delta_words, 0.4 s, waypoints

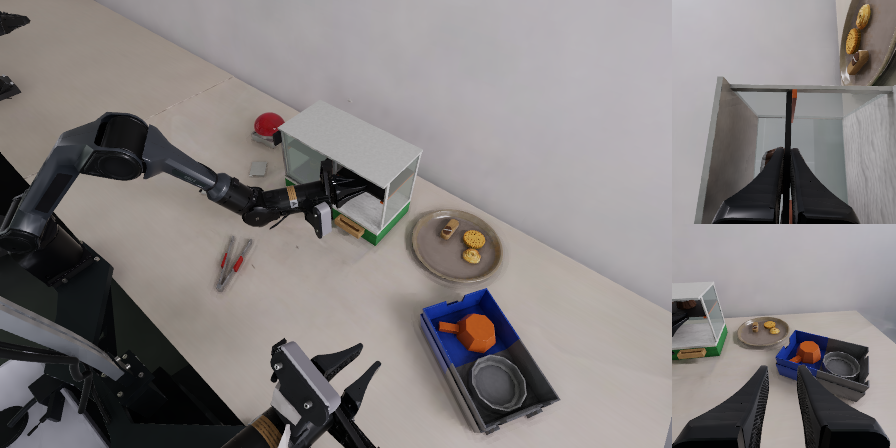R 33 471 155, 70 25 66, 68 1 -73, 23. L 50 560 549, 96 -1 27, 0 100 1, 5. Camera 698, 0 78 63, 100 0 0

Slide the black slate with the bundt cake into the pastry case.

R right 0 open 1 L right 2 up 1 away 2 tipaway 0 close 5
